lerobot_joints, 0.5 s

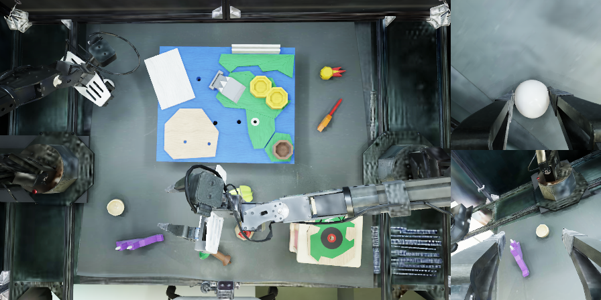R joints 9 5 12 -85 8 112, -72 107 275, -3 95 -31, 92 -10 -39, 59. L joints 62 -9 55 -4 27 21, 237 337 21, 21 -17 -96, -72 -69 -4, 33. Camera 6 -14 861, 5 2 -100, 0 -100 -2
{"right_j1.pos": 9.1, "right_j2.pos": 4.6, "right_j3.pos": 11.9, "right_j4.pos": -84.9, "right_j5.pos": 7.6, "right_j6.pos": 111.8, "right_grip.pos": 100, "left_j1.pos": 61.7, "left_j2.pos": -8.6, "left_j3.pos": 55.5, "left_j4.pos": -4.1, "left_j5.pos": 26.7, "left_j6.pos": 21.5, "left_grip.pos": 57}

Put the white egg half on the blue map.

{"right_j1.pos": 9.1, "right_j2.pos": 4.6, "right_j3.pos": 11.9, "right_j4.pos": -84.9, "right_j5.pos": 7.6, "right_j6.pos": 111.8, "right_grip.pos": 100, "left_j1.pos": 61.6, "left_j2.pos": -12.8, "left_j3.pos": 54.7, "left_j4.pos": -3.5, "left_j5.pos": 31.4, "left_j6.pos": 20.6, "left_grip.pos": 32}
